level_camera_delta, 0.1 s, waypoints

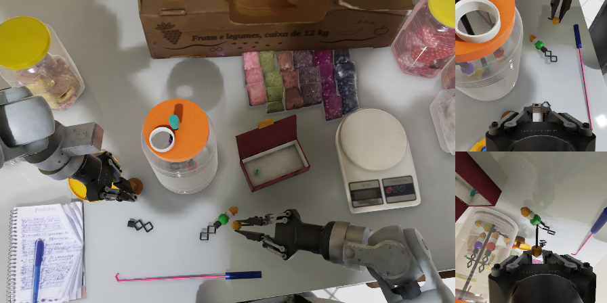R 26 895 153, -86 46 22, -9 30 -95, 17. L -186 869 207, 39 91 -13, -1 -14 -99, 13. Camera 980, 0 95 33, 100 0 0

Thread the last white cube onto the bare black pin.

R492503498528484496485 L522488494495490485487
